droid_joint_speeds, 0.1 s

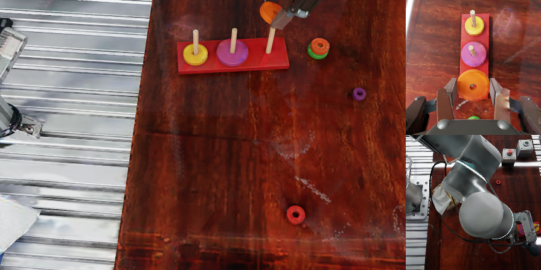R joints -26 -21 14 126 29 74 -48, 519 -185 101, 38 14 -92, 17 -98 -8, 45. Camera 595 264 557, 3 -45 -89, -100 -8 1

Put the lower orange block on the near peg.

[-0.49, -0.07, 0.37, -0.03, 0.45, 0.05, -0.63, 0.95]
